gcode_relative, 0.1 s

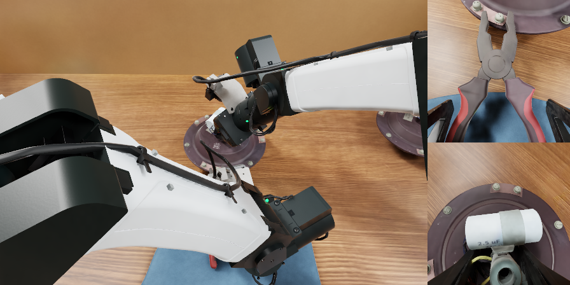R 442 -6 87, 43 43 -79, 74 -67 3, 39. L 270 -18 39, 67 19 -71, 26 -96 0, 92. Camera 1 -1 531, 67 3 -74, 3 -100 -1

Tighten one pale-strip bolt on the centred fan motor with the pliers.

T1 G91 G1 X0.0 Y0.0 Z0.0 A0.0 B0.0 C0.0 S27.7
T2 G91 G1 X0.0 Y0.0 Z0.0 A0.0 B0.0 C0.0 S92.8
